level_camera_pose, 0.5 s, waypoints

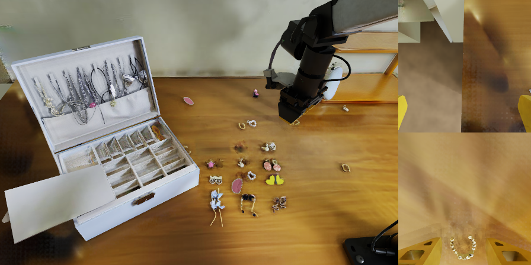R 261 431 488, 1 100 0, 75 0 66, 37. L -494 149 346, -3 89 46, 100 -1 9, 94. Camera 453, 3 71 70, 100 -4 0
R565608372501600500575500566037 L377537336497589546600499509094

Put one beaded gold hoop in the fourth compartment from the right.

R565610372500600499576501565037
